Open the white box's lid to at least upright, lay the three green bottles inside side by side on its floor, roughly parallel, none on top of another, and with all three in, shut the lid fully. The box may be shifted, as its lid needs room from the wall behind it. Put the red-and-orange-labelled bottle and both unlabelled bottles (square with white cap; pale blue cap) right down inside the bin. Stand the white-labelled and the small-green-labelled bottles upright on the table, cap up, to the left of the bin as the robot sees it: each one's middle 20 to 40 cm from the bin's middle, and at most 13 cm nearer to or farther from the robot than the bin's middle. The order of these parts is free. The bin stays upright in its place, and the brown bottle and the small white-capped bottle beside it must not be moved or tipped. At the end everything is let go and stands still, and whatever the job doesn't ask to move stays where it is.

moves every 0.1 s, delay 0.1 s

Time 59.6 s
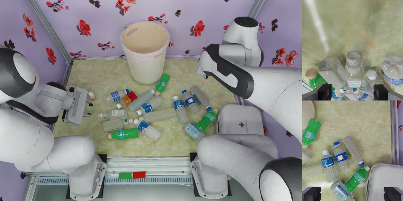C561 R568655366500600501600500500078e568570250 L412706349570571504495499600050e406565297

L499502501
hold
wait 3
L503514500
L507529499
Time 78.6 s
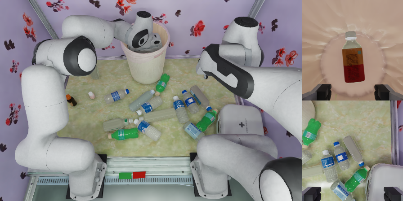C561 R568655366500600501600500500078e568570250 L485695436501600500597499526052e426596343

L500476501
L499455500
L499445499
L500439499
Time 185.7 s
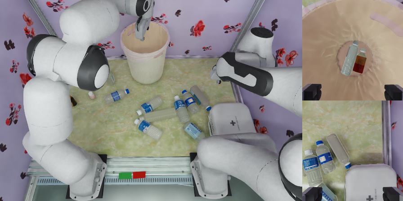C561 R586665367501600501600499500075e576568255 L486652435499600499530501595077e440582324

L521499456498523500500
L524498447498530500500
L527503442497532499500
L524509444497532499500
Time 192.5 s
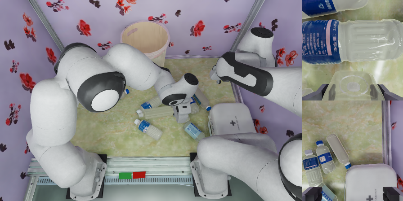C561 R586665367501600501600499500075e576568255 L525714352484598494520498402042e453583315

L493452515504495496500
L487446526507490492500
L481447536510487489500
L481449535511487489500
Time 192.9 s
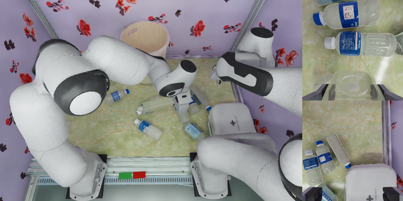C561 R586665367501600501600499500075e576568255 L521693363494600502532504405042e444575308

L484448535512487488500
L482447536512486488500
L482448537511486488500
L483448537511487489500
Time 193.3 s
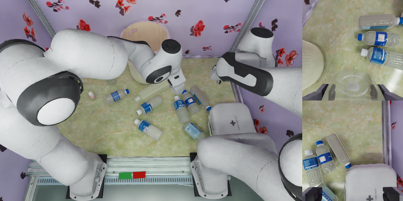C561 R586665367501600501600499500075e576568255 L514670379509598520552512416042e433568299

L484448537511487489500
L484447537512486488500
L484447537512486488500
L484448538512486489500
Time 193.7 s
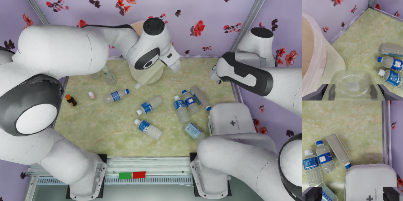C561 R586665367501600501600499500075e576568255 L508647395520590539571514431042e426565293

L484448538511486489500
L484447539511486489500
L483448539511487489500
L482449541512487489500
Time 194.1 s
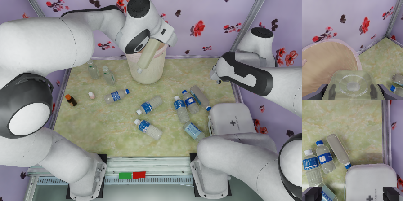C561 R586665367501600501600499500075e576568255 L501625412525578558585511449042e423565292

L479458546511487489500
L477465551510487490500
L477485552510488491500
L478499549510489491500
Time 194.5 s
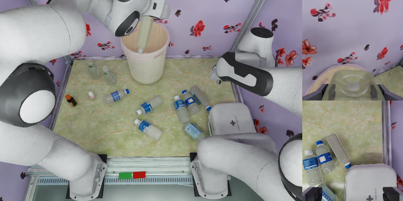C561 R586665367501600501600499500075e576568255 L491610432523564573594504467042e423566298

L486531527506494494500
L493549508503497497500
L500562492
L499557492
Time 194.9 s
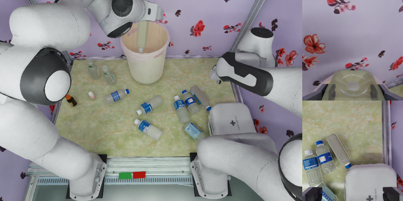C561 R586665367501600501600499500075e576568255 L487629438522559578596500473042e425569307

L498536496
L500522497
L499516497
L499526496
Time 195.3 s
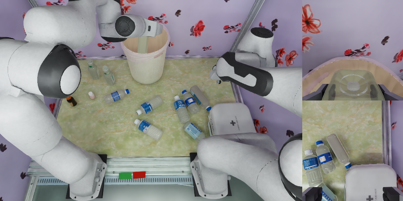C561 R586665367501600501600499500075e576568255 L486642436521559578596500474042e429572312

L500528498
L500523498
L499522496
L500512498
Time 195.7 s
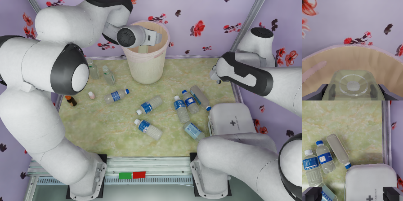C561 R586665367501600501600499500075e576568255 L485653434522559578596500473042e431574315

L500503500
L500497501
hold
hold
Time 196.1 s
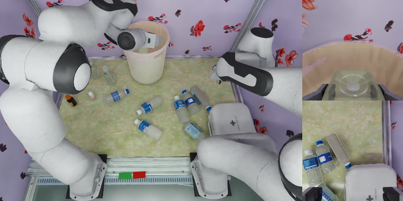C561 R586665367501600501600499500075e576568255 L485654434522558578596500474042e432574316

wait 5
L500500499497500501500
L500500498494500502500
L498500498492500502500
L498501497492500502500
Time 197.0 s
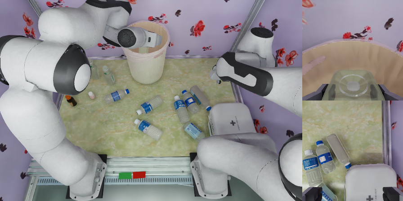C561 R586665367501600501600499500075e576568255 L485654434521564574596500473042e431574315

L499501497490500503500
L500501498487500504500
L500501497485500504500
L499501497484501504500
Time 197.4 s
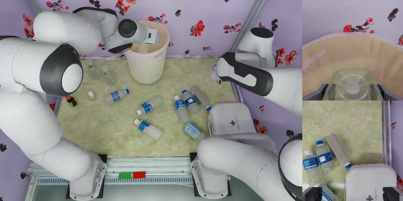C561 R586665367501600501600499500075e576568255 L485654433518575564597499474042e428572313

L500501497480501505500
L500501498476500507500
L502500499473500507500
L502500500473500507500
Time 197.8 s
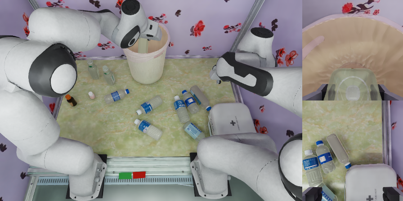C561 R586665367501600501600499500075e576568255 L485654431510593537597500474043e427573316

L501502501474501506500
L501501501475501506500
L502500501481500504500
L502500500487500503500
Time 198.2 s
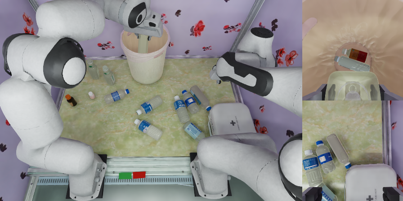C561 R586665367501600501600499500075e576568255 L484655431501600504597500474043e429579325

L505514506494501501500
L506528512
L505545512
L502549507
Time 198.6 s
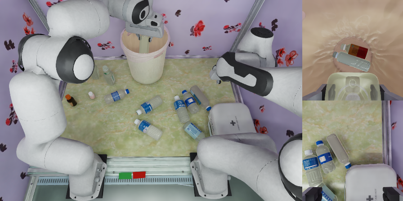C561 R586665367501600501600499500075e576568255 L485665435501600498596499474043e431585331

L501537501
L501526500
L501511500500500500530
L501504500500500500530
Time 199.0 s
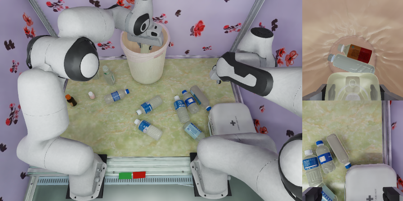C561 R586665367501600501600499500075e576568255 L485676435501600498596499474054e432588335

L501500501500500500518
hold
hold
hold
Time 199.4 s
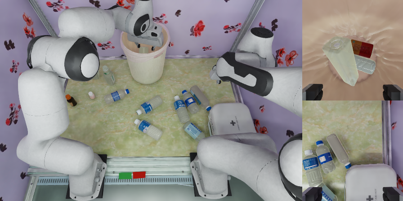C561 R586665367501600501600499500075e576568255 L486676435501600499596499474072e432588335

L500486500
L500471500
L500450500
L501442499
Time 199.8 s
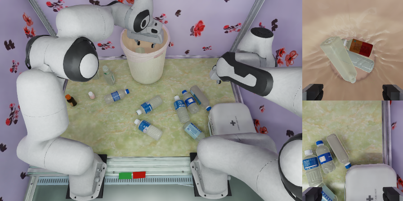C561 R586665367501600501600499500075e576568255 L486666435500600499597499474072e431587333

L501454500
L500470499
L500491500
hold
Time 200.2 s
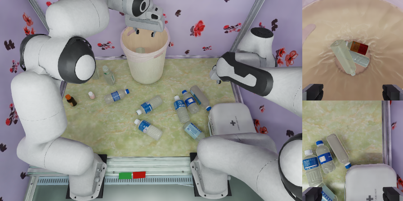C561 R586665367501600501600499500075e576568255 L486651435500600499597499474072e431584330

hold
hold
L491500490500499500500
L480500480500497500500
L464498464500496499500
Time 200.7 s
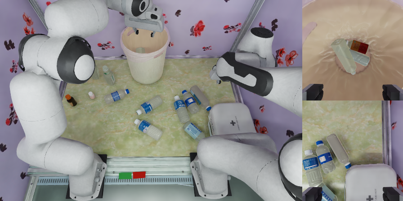C561 R586665367501600501600499500075e576568255 L482651432500600498597499476072e429580325

L456498455501495499500
L451499450501495500500
L452500450501495500500
L454505451500495500500
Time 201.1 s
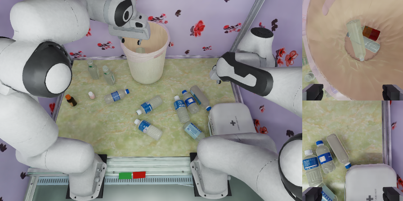C561 R586665367501600501600499500075e576568255 L463650413500600498599500483072e422569306

L453509452500495500500
L453513452501495500505
L453512452501495499505
L453512452501495499505
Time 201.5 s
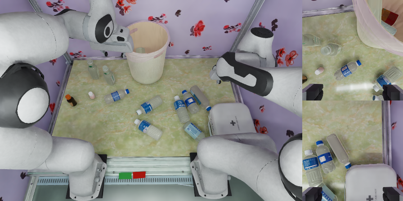C561 R586665367501600501600499500075e576568255 L444654393500600498600500491075e418564285

L454512452500495500500
L454512453501495500500
L454512452501495500500
L454511454501495500500
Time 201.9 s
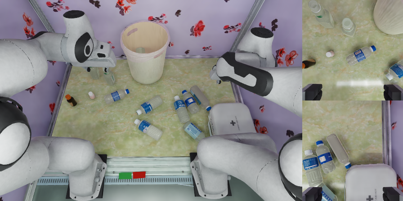C561 R586665367501600501600499500075e576568255 L424659374501600497600499499075e415564265

L456511457500496501500
L469508470500497501500
L479506479e507508478
L492502491e507504490
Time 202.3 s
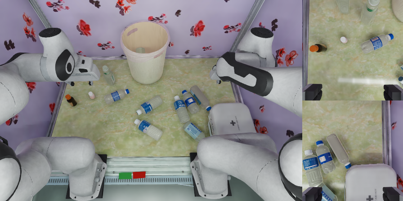C561 R586665367501600501600499500075e576568255 L411663360500600497600500504075e415568251

L497500496
hold
hold
hold
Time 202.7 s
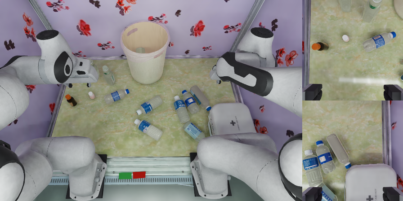C561 R586665367501600501600499500075e576568255 L410663359500600497600500504075e416568250

hold
hold
hold
hold
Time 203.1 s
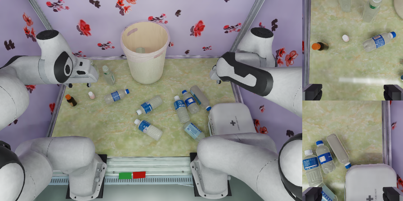C561 R586665367501600501600499500075e576568255 L410663359500600497600500504075e416568249

hold
hold
hold
hold
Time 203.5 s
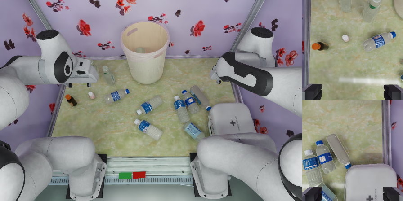C561 R586665367501600501600499500075e576568255 L410663359500600497600500504075e416568249

hold
hold
hold
hold
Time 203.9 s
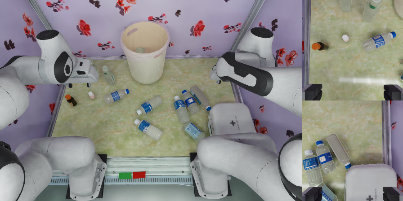C561 R586665367501600501600499500075e576568255 L410663359500600497600500504075e416568249

done
